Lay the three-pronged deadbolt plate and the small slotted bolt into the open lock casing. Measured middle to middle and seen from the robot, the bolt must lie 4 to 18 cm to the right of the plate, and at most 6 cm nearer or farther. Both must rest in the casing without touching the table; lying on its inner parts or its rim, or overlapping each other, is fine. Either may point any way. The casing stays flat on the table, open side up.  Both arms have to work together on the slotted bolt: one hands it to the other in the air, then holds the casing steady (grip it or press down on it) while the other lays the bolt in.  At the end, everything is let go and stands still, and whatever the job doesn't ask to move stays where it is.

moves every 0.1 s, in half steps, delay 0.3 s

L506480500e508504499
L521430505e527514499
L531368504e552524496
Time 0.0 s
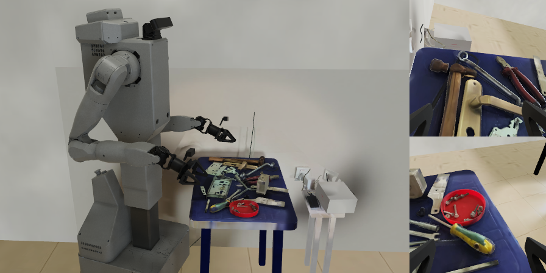C520 R499686623587536466463501407090e353673686 L541686741588537469479471407089e387673771

L533326503499498492500e568530494
L521334505499498492500e569528496
L508388505e549518499
L504448505e524508502
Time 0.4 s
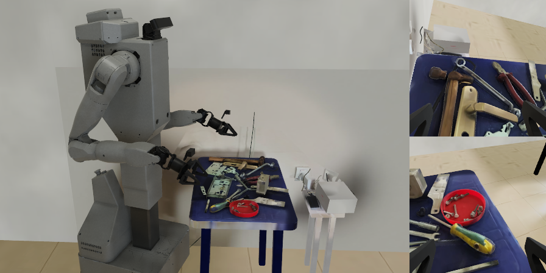C520 R499686623587536466463501407090e353673686 L544667740587539469480470407089e392675770

L502492506
L502504506
L502504506
L502502506
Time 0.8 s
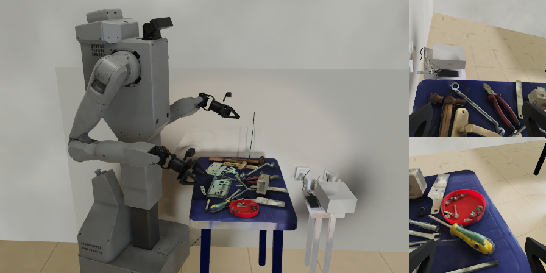C520 R499686623587536466463501407090e353673686 L545651740588535468479470407089e400678769

L503502508
L502502506
L502502506
L502502506
L502502506
L502502506
L502502506
L501502504
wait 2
R509502518499484503500
R517506534496468508500
R522508543493456511500
R517504530495464508500
R521502535495460508500
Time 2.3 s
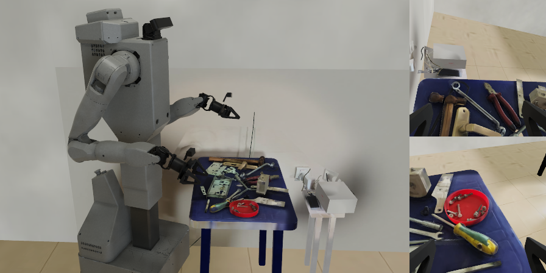C520 R501686627589537475473500404090e352673681 L545652740588536469479470407089e400678770

R519506534496466508500
R524508542495458508500
R519504527495466508500
R522504537495460508500
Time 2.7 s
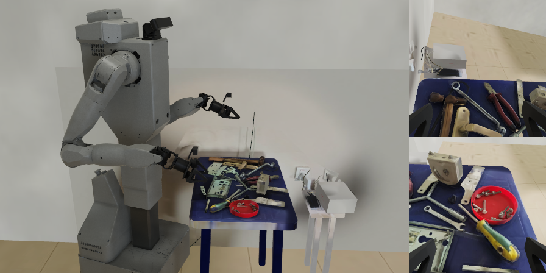C520 R505687636591542499501497400090e351673664 L545652740588536469479470407089e400678770

R519502527496466506500
R523506540495458508500
R518504525495468508500
R524502532495462508500
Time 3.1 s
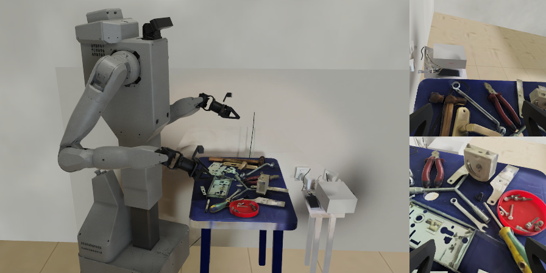C520 R508689644585548521527495404090e354672647 L545652740588536469479470407089e400678770

R519500523496470506500
R521506535495462508500
R519500523496468506500
R524502530494464507500
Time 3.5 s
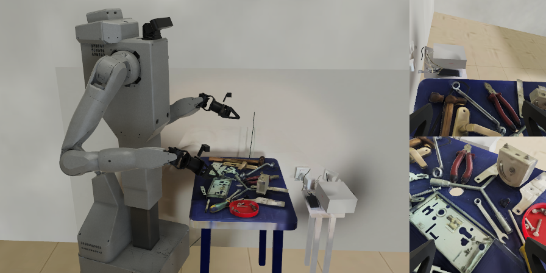C520 R511691652574553541551496414090e362670632 L545652740588536469479470407089e400678770

R523500523493466505500
R527498526493464505500
R525498523495466504500
R526498525495466504500
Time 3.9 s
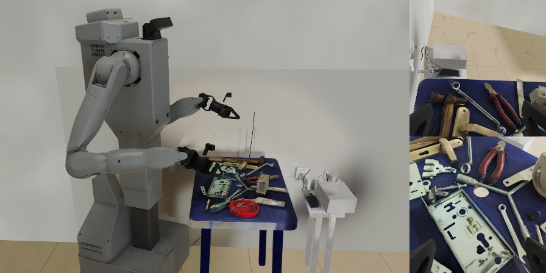C520 R514692659559558556570498429090e373668621 L545652741588536469479470407089e400678770

R525498523494466507500
R527500528491464503500
R530496523490466497500
R532496529489464493500
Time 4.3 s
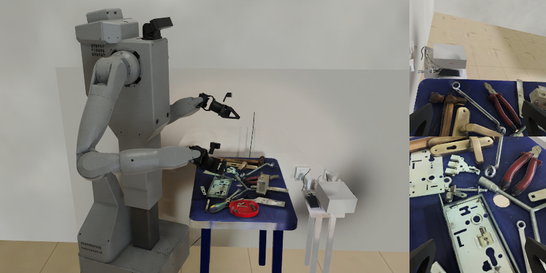C520 R516693667540562568586501449090e387666613 L545652741588536469479470407089e400678770

R527498526490468495500
R528500537488462496500
R524496532490466495500
R532498535487462494500
